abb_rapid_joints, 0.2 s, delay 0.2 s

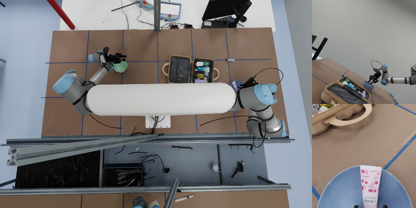R joints 88 -116 71 -1 148 -8, 258 -844 92, 34 32 -88, 69 -73 0, 37. L joints -56 -121 -52 -249 -125 -77, 499 298 296, -1 -100 0, -87 1 50, 57. Camera -175 29 1620, 18 0 -98, -3 -100 0
T_ROB_R: MoveAbsJ [88.1,-116.1,71.0,-1.4,148.0,-8.0], vmax, fine, tool0;
T_ROB_R: g_MoveTo 37.2;
T_ROB_L: MoveAbsJ [-55.9,-121.4,-52.4,-249.4,-125.4,-76.5], vmax, fine, tool0;
T_ROB_L: g_MoveTo 56.6;

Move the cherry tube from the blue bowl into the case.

T_ROB_R: MoveAbsJ [81.3,-113.8,66.3,7.7,143.0,0.1], vmax, fine, tool0;
T_ROB_R: g_MoveTo 37.4;
